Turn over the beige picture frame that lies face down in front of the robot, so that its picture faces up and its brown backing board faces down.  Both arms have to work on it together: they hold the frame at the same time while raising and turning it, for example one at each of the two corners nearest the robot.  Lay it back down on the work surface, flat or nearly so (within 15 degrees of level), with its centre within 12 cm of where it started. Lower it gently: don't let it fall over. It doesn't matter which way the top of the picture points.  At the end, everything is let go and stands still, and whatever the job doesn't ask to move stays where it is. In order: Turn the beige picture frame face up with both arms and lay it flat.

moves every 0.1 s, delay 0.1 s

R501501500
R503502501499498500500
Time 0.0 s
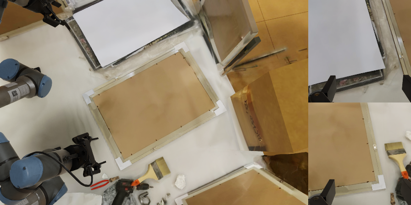C579 R447725243546587518536500407088 L397728388546588513532498405087

R507505503497495501500
R511509505495493501500
R516512507493491501500
R519515507492489501500
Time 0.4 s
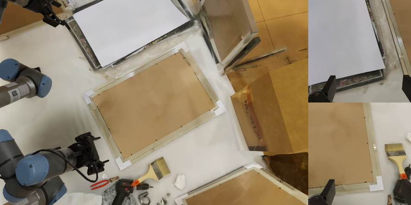C579 R450727244544588517542497409088 L397728388546588513532498405087

R523518507491486502500
R525521507491484503500
R528524508490483503500
R530529507490481504500
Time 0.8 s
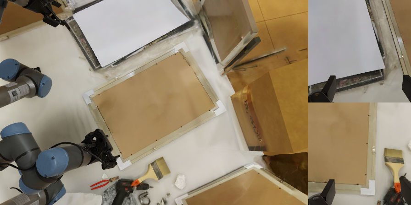C579 R458734247539591514557488419088 L397728388546588513532498405087

R532532507490480504500
R533536505490478504500
R534539504490478504500
R534543501491477505500
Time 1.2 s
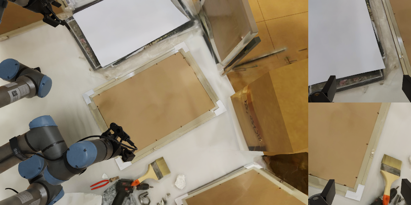C579 R470746249531595511577482439088 L397728388546588513532498405087

R534546500492476506500
R533549498493475506500
R532551496493475506500
R530553494494476506500
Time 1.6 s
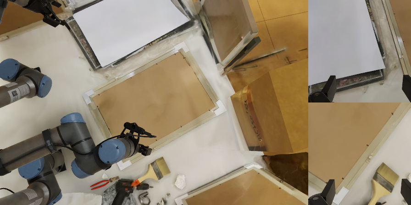C579 R482763249521597509593483467088 L397728388546588513532498405087

R528554492495476506500
R526555491497476506500
R523555489497477506500
R520554489498478505500
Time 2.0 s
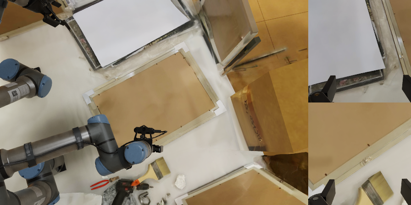C579 R492783246511599508599490498088 L397728388546588513532498405087

R517552488499479505500
R515550488500480505500
R512547488500482505500
R510543489501484504500
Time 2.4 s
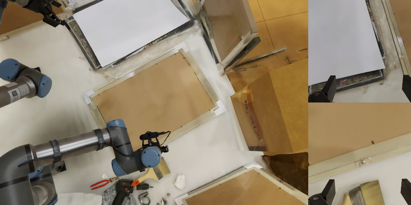C579 R498802242502600508597496524088 L397728388546588513532498405087

R507538489501486503500
R506532491501489502500
R504526493501491502500
R503519495501493502500
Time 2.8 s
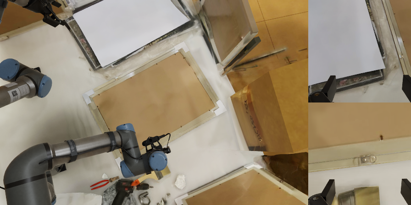C579 R500816238497600509592499540088 L397728388546588513532498405087

R502512496501496501500
R501505498
hold
hold
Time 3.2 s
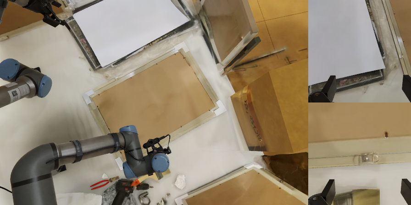C579 R501819237495599509590500544088 L397728388546588513532498405087

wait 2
L504505501500502501500
L514518504501509503500
L529538506502519507500
L544560504503529510500
L556580495504537513500
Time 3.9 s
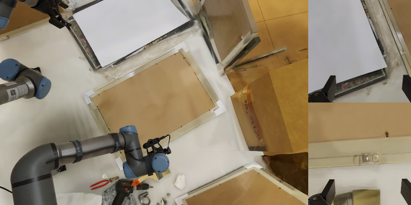C579 R501820237495599509590500544088 L404737390543590508518501402087

L562598481504542514500
L562611464505546514500
L555618449505547513500
L544618437505547513500
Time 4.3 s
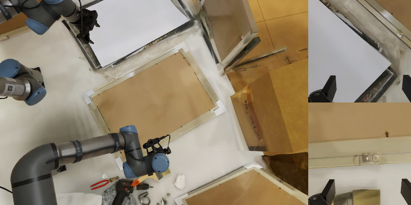C579 R501820237495599509590500544088 L426772382527596495465505407087

L530611433505543512500
L516597436504538510500
L506575448503530507500
L501547466502519505500
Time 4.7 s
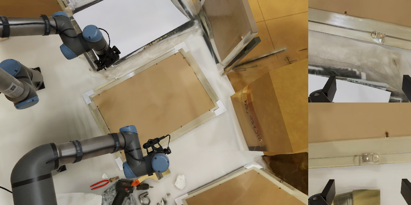C579 R501820237495599509590500544088 L437811359509599490422501437087

L499521484501508502500
L499506496
hold
hold
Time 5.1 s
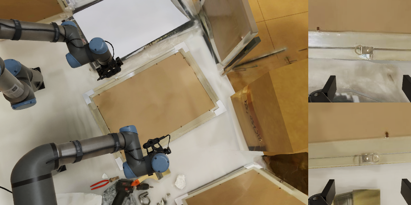C579 R501820237495599509590500544088 L436819353505599491415499447087

hold
R500505500 L501505500
R500510500 L501510499
R500513500 L500514499
R500511500 L499513498
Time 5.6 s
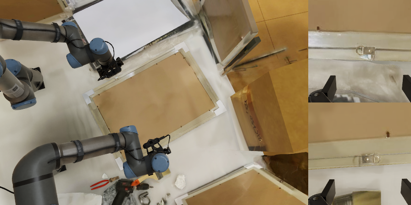C579 R501822237495599509590500544088 L437821353506599491415500447087

R500510500 L500512498
R500509500 L500510498
R500509500 L500509498
R500508500 L499509498
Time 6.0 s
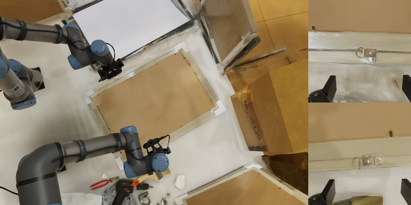C579 R501826237495599509590500544088 L437825353506599491415500447087

R500505500 L500507498
R500504500 L500506498
R500505500 L500505498
R499506500 L500506499
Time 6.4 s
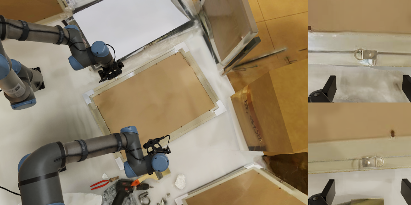C579 R501828237495599509590500544088 L437827352505599491415500447087

R499505501 L500506499
R499504501 L500506499
R500504501 L500505498
R500504501 L499504498
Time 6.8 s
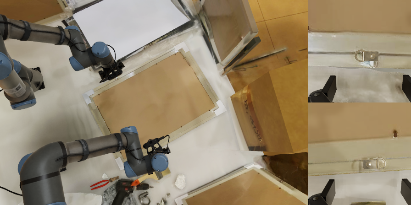C579 R500829237495599509590500544088 L437829352506599491415500447087

R500503501 L499504498
R500502501 L499503499
R500502501 L500503499
R500502502 L500503498
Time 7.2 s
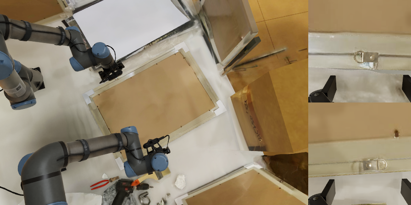C579 R500830237495599509590500544088 L437830352505599491415500447087

R499502502 L501503498
R499502502 L501503497
R499503502 L501503498
R500502502 L501502498
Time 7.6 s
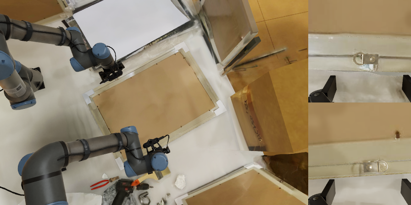C579 R500831237495599509590500544088 L437831352505599491415500447087

R499501502 L501501498
R499500502 L501500497
R499500503 L502500497
R499499503 L502500497
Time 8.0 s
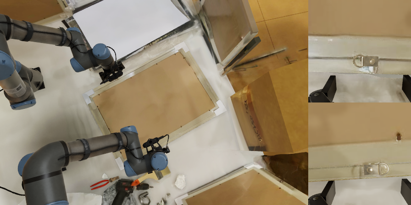C579 R500832238495599509590500544088 L437831351505599491415500447087

R499499503 L502501497
R499499503 L501501498
R499499503 L501501498
R499499503 L501500498
